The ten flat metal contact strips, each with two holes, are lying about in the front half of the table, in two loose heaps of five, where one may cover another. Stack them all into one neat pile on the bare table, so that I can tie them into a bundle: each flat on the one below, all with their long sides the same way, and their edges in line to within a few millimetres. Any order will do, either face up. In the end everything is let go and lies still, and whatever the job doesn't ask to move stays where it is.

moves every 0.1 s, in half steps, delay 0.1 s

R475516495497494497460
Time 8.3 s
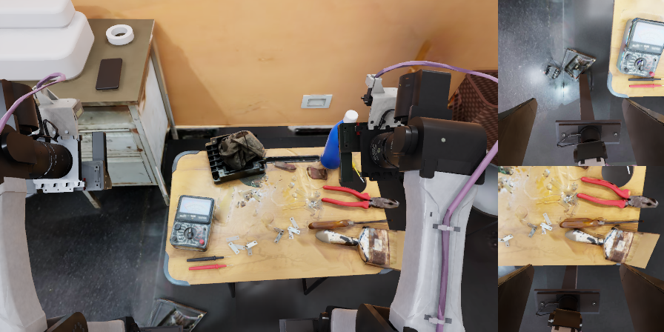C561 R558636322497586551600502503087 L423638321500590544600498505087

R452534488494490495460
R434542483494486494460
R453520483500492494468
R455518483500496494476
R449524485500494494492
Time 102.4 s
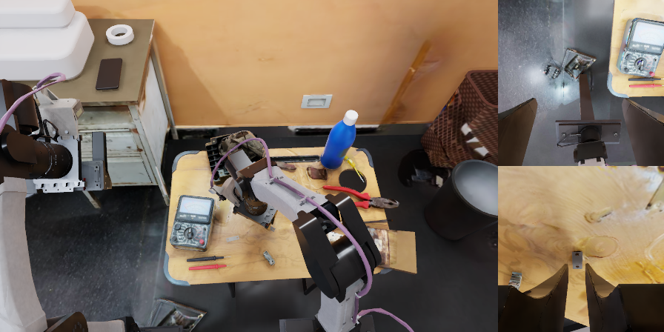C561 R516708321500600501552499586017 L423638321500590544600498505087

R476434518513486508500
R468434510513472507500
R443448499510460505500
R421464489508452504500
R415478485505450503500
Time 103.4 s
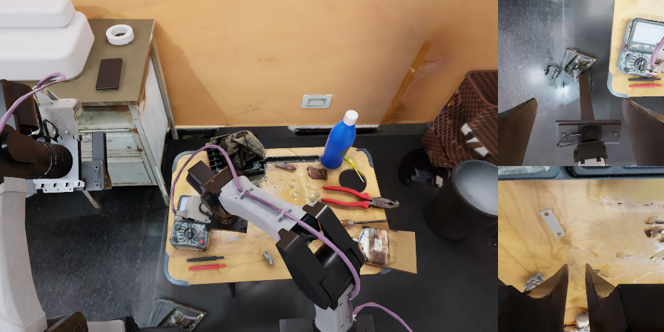C561 R498703317499600502511498599017 L423638321500590544600498505087

R443496491504450501500
R447498492504452501500
R461494498503464503500
R477498501503478501500
R486500502503488501500
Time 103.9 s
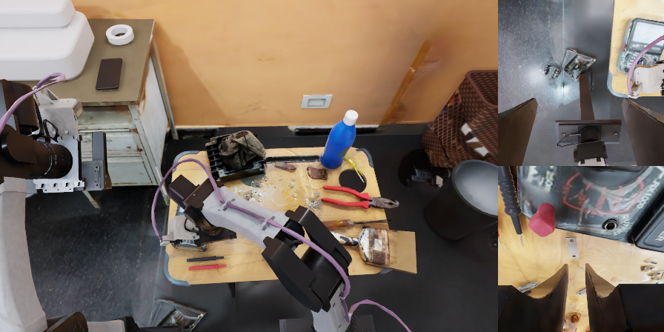C561 R491705314500600501484499599017 L423638321500590544600498505087

R489506499503492501500
R494508495500494500500
R499512490
R502514487497496497500
R499514490
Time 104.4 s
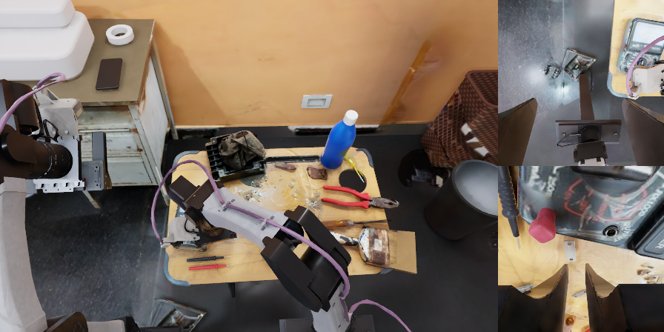C561 R491706314499600501481499598017 L423638321500590544600498505087

R498514492
R496510495
R496506493
R494504495
R494502495
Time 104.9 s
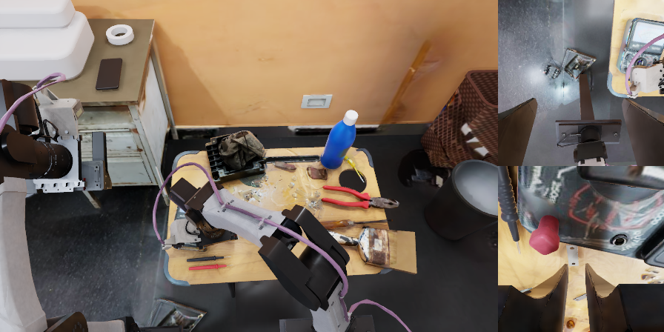C561 R492708314500600500481500598017 L423638321500590544600498505087

R494502495
R494502495
R494502495
R496500495
R499500498
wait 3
R499506498
R499512496
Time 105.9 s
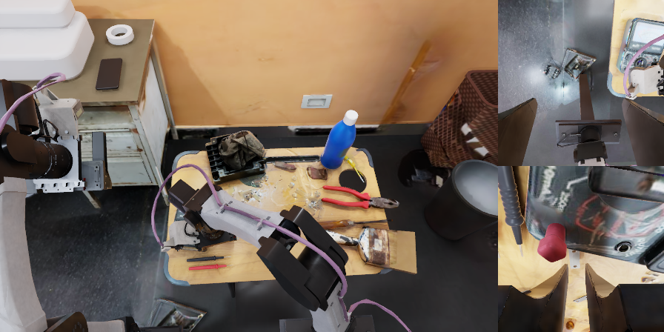C561 R491709313500600500480500598017 L423638321500590544600498505087

R499514496
R501512496
R501510497
R499506498
R499504498
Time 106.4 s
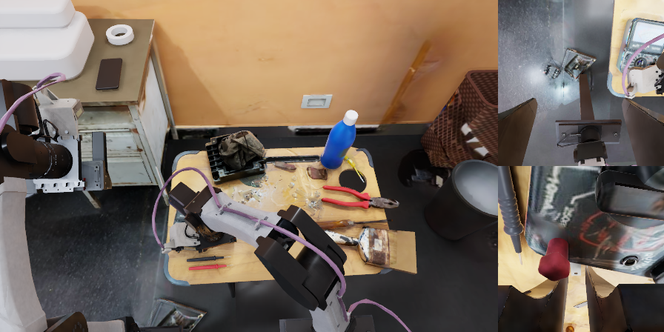C561 R491711313500600500479500598017 L423638321500590544600498505087

hold
hold
hold
R500502500500502500483
R502500499500502500483
R502500499500502500491
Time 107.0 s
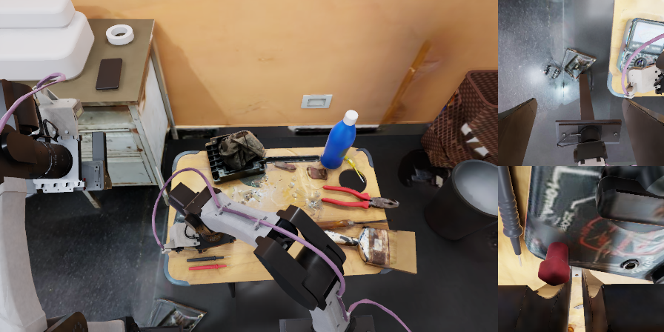C561 R491711313500600500479500598009 L423638321500590544600498505087

R502500499500502500491
R502500499500502500491
R490478507504500505491
R478456517510500512491
R489430512508518512491
R500404506508534512491
R495408512509578516491
R487428519510616518491
R514448506507610515491
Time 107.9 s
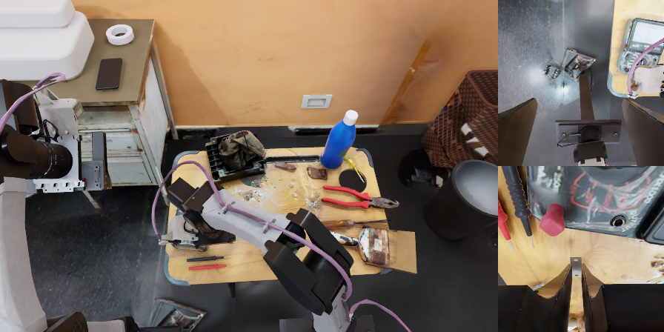C561 R491704312499600502499498600009 L423638321500590544600498505087

R548456487503590510491
R559458479502562506491
R565464473502554506491
R568478470501552504491
R555484474501542504491
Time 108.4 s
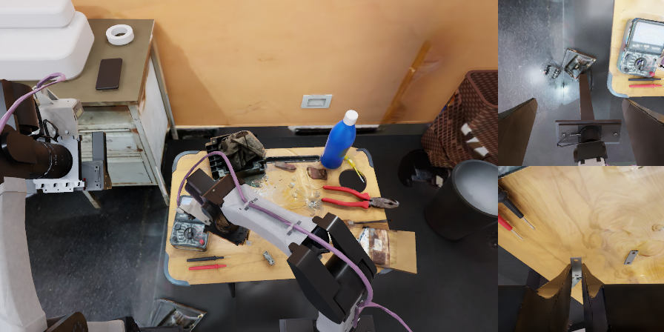C561 R501700307499600502547499588009 L423638321500590544600498505087

R548484480504544505491
R543482484504546507491
R533480492506538506491
R526480496507538508491
R524482497506538506491
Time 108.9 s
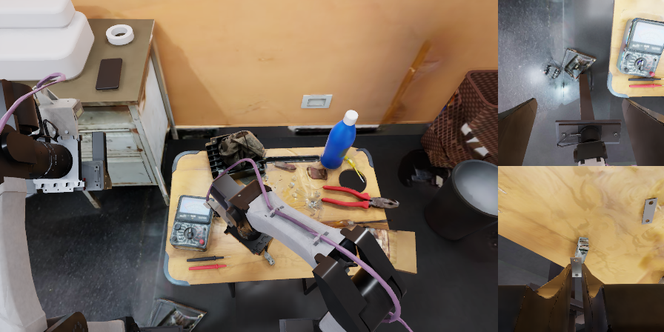C561 R511701301501600500568499573009 L423638321500590544600498505087

R526482496506538506491
R515490500506526505491
R505496503504516505491
R500502506503508503491
R500504506501506502491
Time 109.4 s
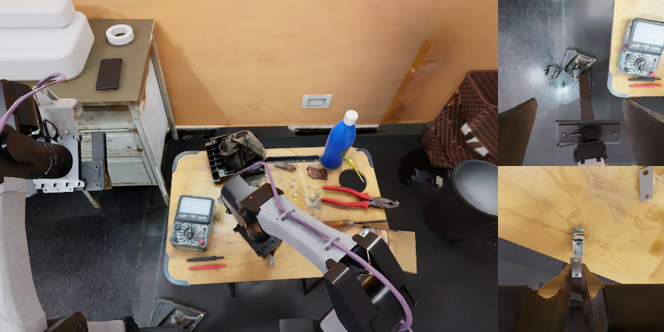C561 R515701299501600501579499562009 L423638321500590544600498505087

R502506506
R502510506
R504510505
R502504506
R502500506
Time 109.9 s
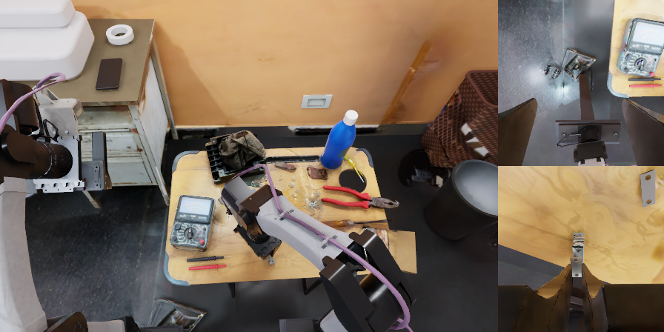C561 R515703299501600501580499561009 L423638321500590544600498505087

R502498506
R502498506
R502496506
R500496506
R500496506
R497496505
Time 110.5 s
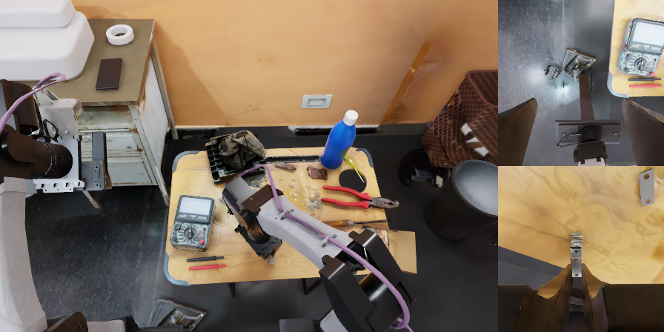C561 R515704299501600500580499560009 L423638321500590544600498505087

R497496505
R497496503
R497496503
R497496503
R497496503
R495502504
R493508504
R495508504
R499510498
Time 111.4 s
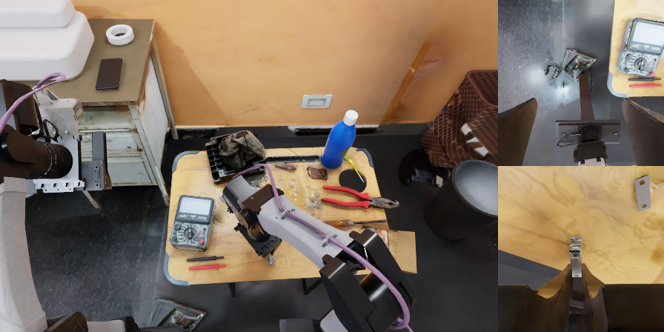C561 R515704300500600502581499559009 L423638321500590544600498505087

R501512496
R503510495
R504510492
R504510492
R504510492
R504510492
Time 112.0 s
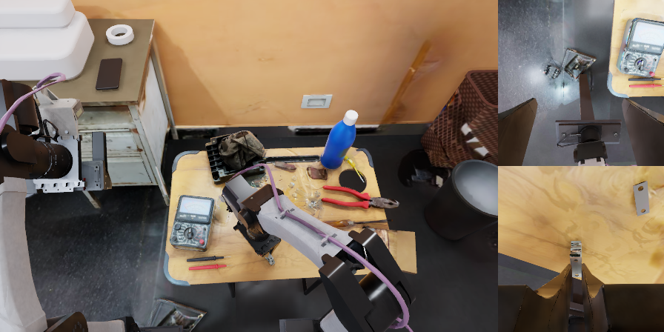C561 R514704301499600503581499559009 L423638321500590544600498505087

R504508492
R504506492
R503504495
R501502497
hold
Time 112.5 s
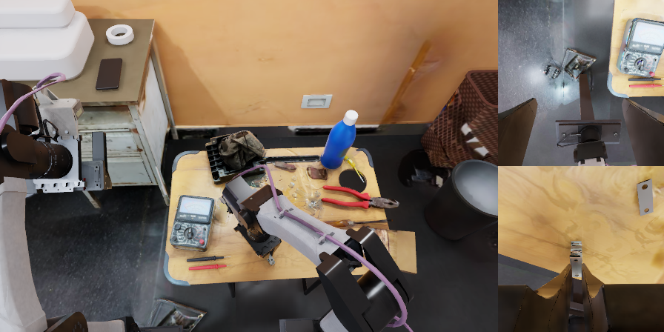C561 R515705300500600501581499559009 L423638321500590544600498505087

hold
hold
R501500497500500500516
R502500499500500500516
R500500500500500500513
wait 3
R492480513506500505500
R483462524513500508500
R482450531513484508500
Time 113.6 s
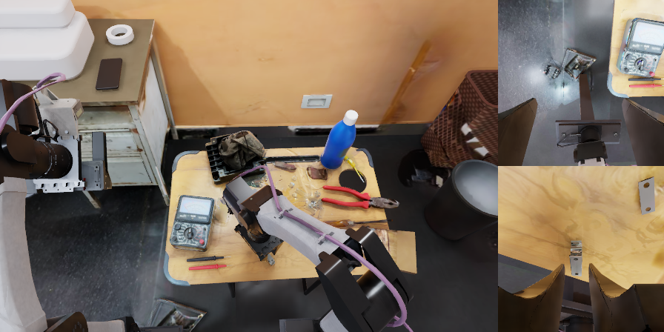C561 R515705300500600501581499559024 L423638321500590544600498505087

R484440536513470508500
R492454559510462505492
R496472581509460501492
R501488596506462498495
R505498570501468496500
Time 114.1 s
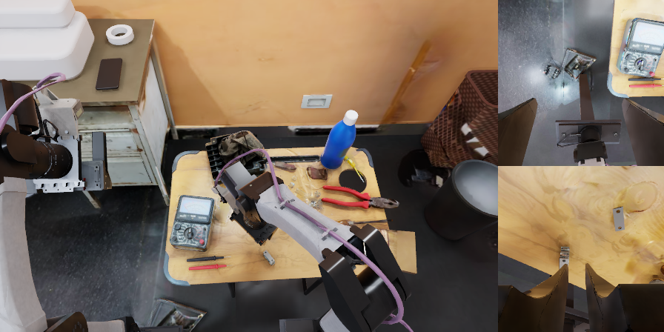C561 R513700310496600506572499570017 L423638321500590544600498505087

R506506559501468496500
R505508555501466497500
R503510556501468497500
R503510549501470497500
R501508531502478499500
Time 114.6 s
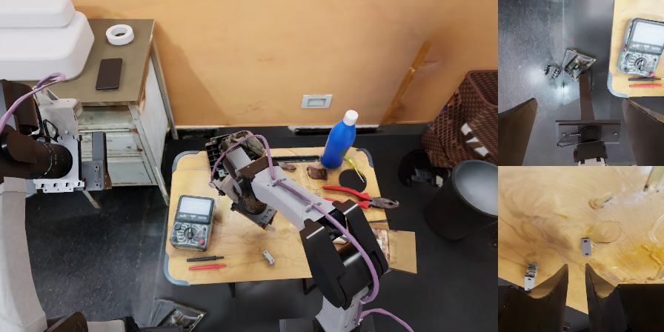C561 R514704320499600502559499581017 L423638321500590544600498505087

R502508518502486499500
R503506510502492499500
R505510503499494498500
R508514498497496497500
R511518494495496497500
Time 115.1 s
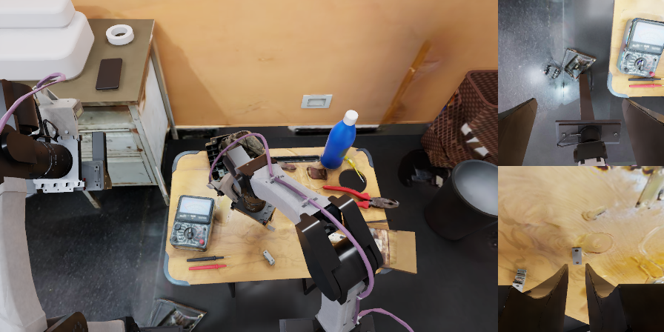C561 R514705322498600503554499584017 L423638321500590544600498505087

R509518495497496497500
R508516498
R506512498
R506508498
R506506498
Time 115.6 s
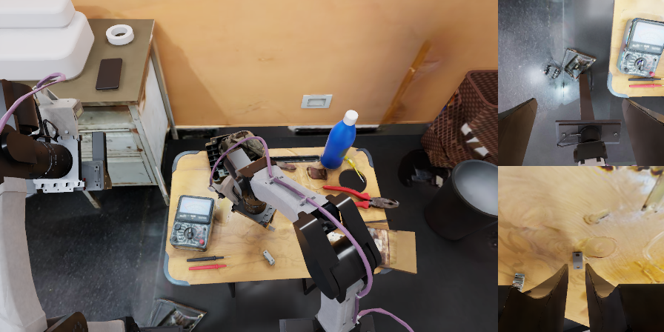C561 R515708321499600502553499585017 L423638321500590544600498505087

R506506498
R506506498
R504506501
R504504501
hold
hold
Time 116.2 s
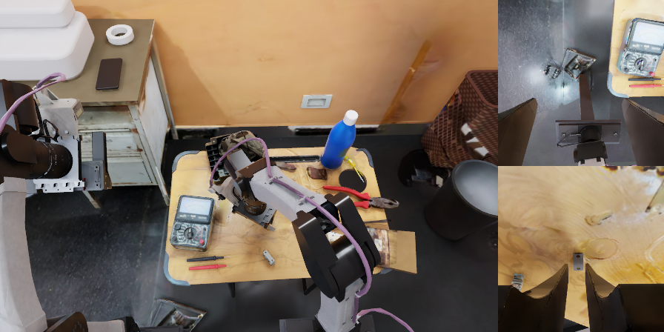C561 R515708321500600501552500585017 L423638321500590544600498505087

hold
R503506501
R503512501
R503514501
R504512499
